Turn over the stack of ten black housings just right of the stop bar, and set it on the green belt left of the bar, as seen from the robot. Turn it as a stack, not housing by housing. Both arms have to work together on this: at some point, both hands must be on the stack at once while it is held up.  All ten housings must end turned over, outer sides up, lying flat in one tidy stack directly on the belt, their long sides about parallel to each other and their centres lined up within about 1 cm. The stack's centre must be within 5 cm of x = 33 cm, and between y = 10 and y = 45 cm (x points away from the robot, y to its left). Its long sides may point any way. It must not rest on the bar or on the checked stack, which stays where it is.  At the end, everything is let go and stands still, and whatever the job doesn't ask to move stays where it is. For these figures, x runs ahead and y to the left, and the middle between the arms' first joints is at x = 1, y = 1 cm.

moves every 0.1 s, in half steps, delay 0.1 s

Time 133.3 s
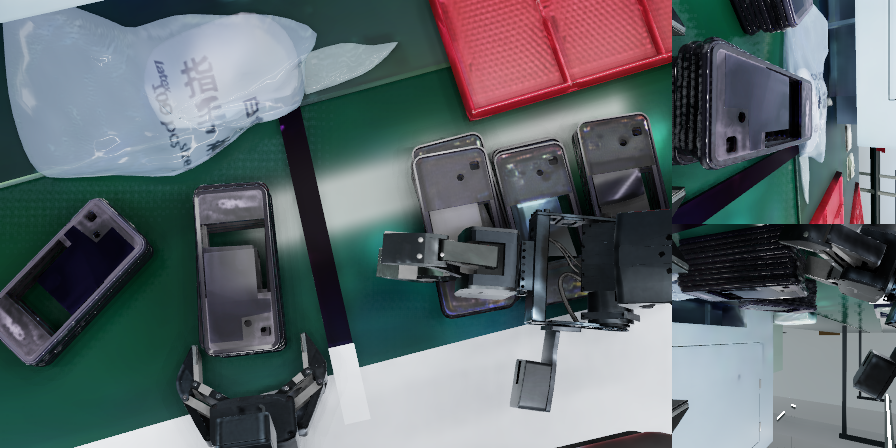C580 R502731283400500509500400500089e612678242 L474759269489536593599500511100e424685191

L503488460
L504486466
L503490472
L502492478
L500488476
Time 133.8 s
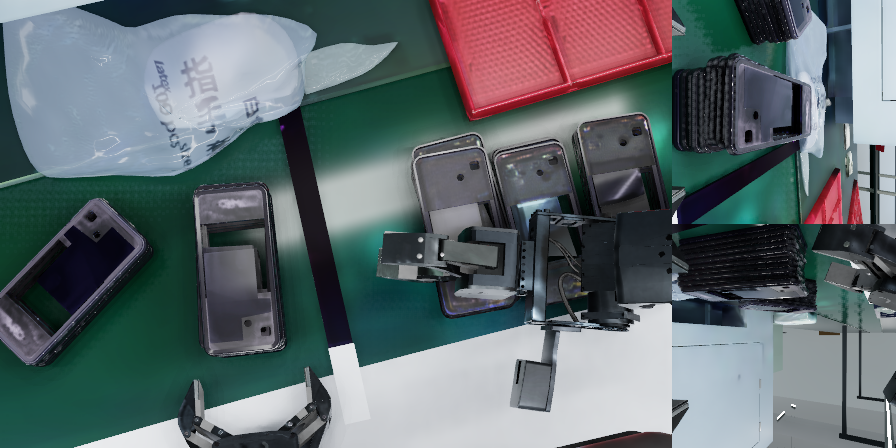C580 R502731283400500509500400500089e612678242 L475756261489536593599500511100e422684188

L503482472
L502490478
L500498490
hold
hold
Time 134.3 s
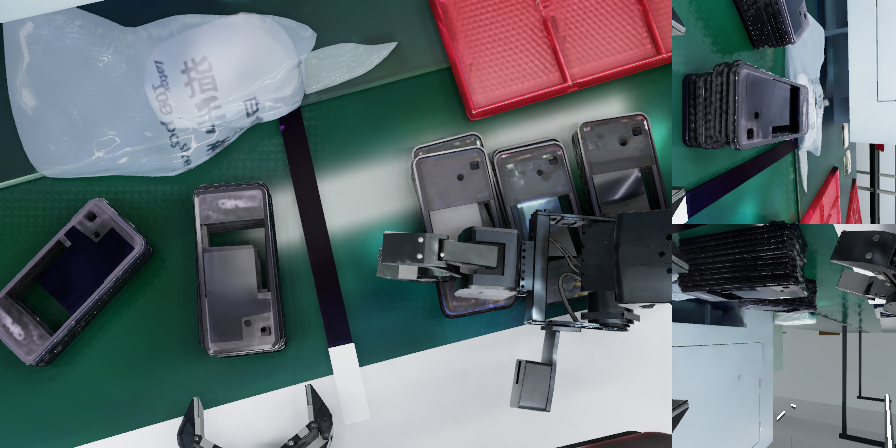C580 R502731283400500509500400500089e612678242 L475753257490537592599500511100e420682186

hold
hold
hold
hold
hold
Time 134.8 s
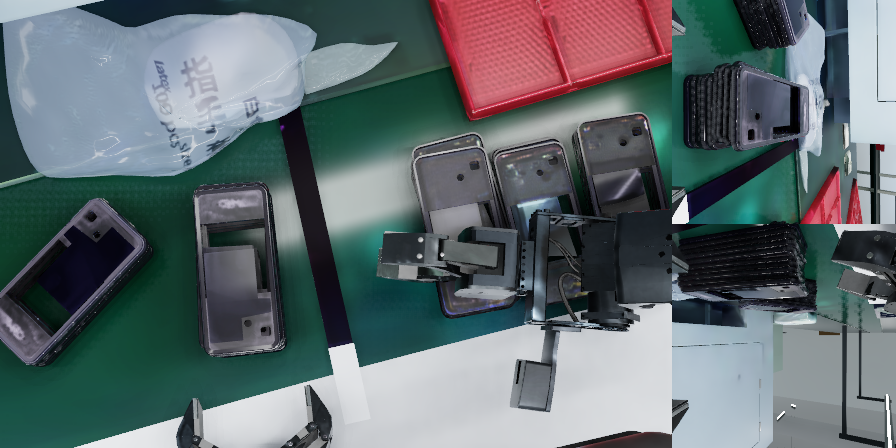C580 R502731283400500509500400500089e612678242 L475753257490537592599500511100e420682186

hold
hold
hold
hold
hold
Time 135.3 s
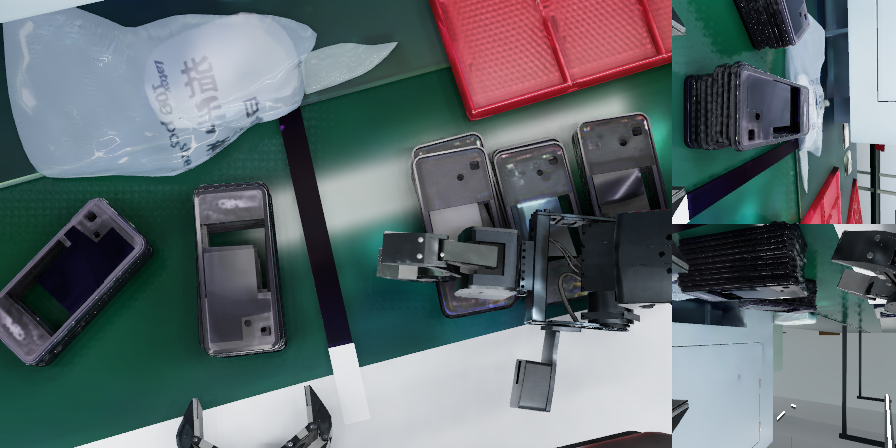C580 R502731283400500509500400500089e612678242 L475753257490537592599500511100e420682186

done
